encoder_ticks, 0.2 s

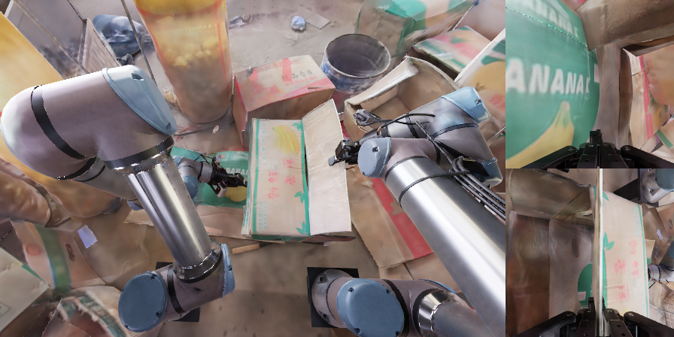R joints -90 -79 -128 -62 125 3, 374 -229 381, 1 58 -82, 3 82 58, 5. L joints -68 -129 -137 -37 39 220, 397 48 102, -3 -84 -54, -2 -54 84, 0. Camera 82 0 945, 42 3 -91, 3 -100 -1
1026,1145,597,1337,3472,2082,5,1276,585,491,1631,2494,4555,0

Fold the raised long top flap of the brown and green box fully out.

1026,1145,597,1337,3472,2082,0,1318,595,510,1465,2453,4684,0
